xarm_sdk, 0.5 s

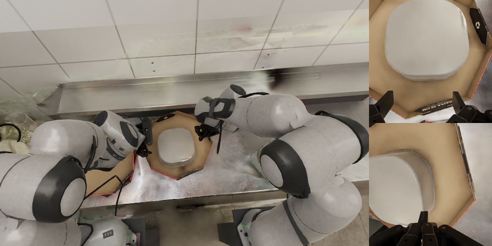R 411 -102 192, -18 36 -91, -3 -93 -37, 1. L 403 150 184, 2 -37 -93, -100 -3 0, 88. Camera 28 1 1213, 42 -3 -91, -8 -100 -1
right.set_servo_cartesian([410.9, -102.2, 191.5, -158.2, 9.9, 2.4])
right.set_gripper_position(6)
left.set_servo_cartesian([403.2, 149.7, 183.9, -179.7, -21.5, -88.1])
left.set_gripper_position(848)

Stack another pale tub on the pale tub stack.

right.set_servo_cartesian([419.9, -100.7, 127.9, -158.0, 10.2, 5.2])
right.set_gripper_position(1)
left.set_servo_cartesian([397.1, 140.2, 118.3, -180.0, -16.2, -85.3])
left.set_gripper_position(850)
